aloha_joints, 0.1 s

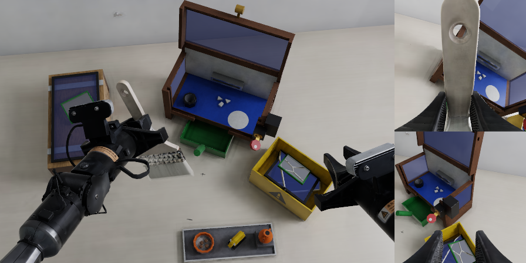R joints 15 45 -35 -1 25 1, 261 -236 273, 85 22 -48, 24 -97 -1, 30. L joints -26 89 -55 -15 4 -16, 395 91 223, 75 -40 -53, -16 -89 43, 23. Camera 4 33 950, 44 -6 -89, -13 -99 0
[-0.459, 1.558, -0.959, -0.262, 0.075, -0.286, 0.23, 0.260, 0.786, -0.611, -0.011, 0.439, 0.020, 0.30]

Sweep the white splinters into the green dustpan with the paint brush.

[-0.521, 1.636, -1.037, -0.312, -0.138, -0.109, 0.00, 0.260, 0.786, -0.611, -0.011, 0.439, 0.020, 0.31]
